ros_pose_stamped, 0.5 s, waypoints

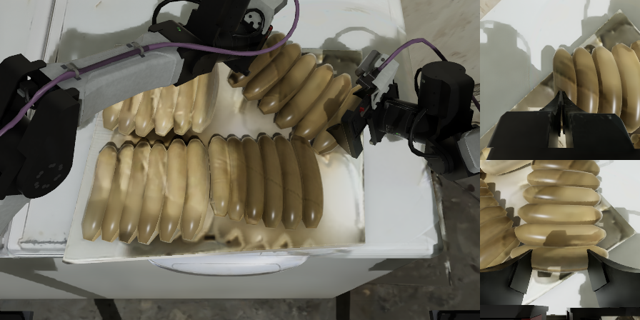R 380 -198 63, 54 72 -45, 80 -60 1, 87. L 502 -40 73, 57 -54 -62, -70 -72 -1, 0. Camera -3 1 773, 38 -2 -93, 0 -100 2
right_pose: {position: {x: 0.3800, y: -0.1984, z: 0.0626}, orientation: {x: -0.758, y: -0.386, z: -0.472, w: 0.232}}
right_gripper: {position: 0.0867}
left_pose: {position: {x: 0.5019, y: -0.0396, z: 0.0730}, orientation: {x: 0.834, y: -0.339, z: 0.405, w: 0.161}}
left_gripper: {position: 0.0000}

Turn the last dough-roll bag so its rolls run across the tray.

right_pose: {position: {x: 0.4263, y: -0.1916, z: 0.0775}, orientation: {x: -0.677, y: -0.499, z: -0.466, w: 0.275}}
right_gripper: {position: 0.0870}
left_pose: {position: {x: 0.4351, y: -0.0303, z: 0.0601}, orientation: {x: 0.870, y: -0.318, z: 0.341, w: 0.160}}
